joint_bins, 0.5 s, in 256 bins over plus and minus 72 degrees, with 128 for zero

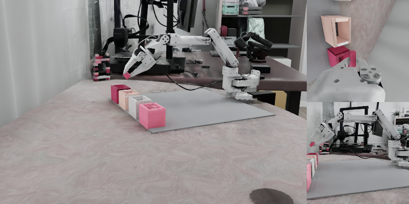R joints 13 39 -39 44 15, 366 -84 111, 71 -18 -68, 70 7 71, 10. Camera 684 882 271, -38 -89 -25, -92 39 0

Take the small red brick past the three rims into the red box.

136 149 110 121 143 0
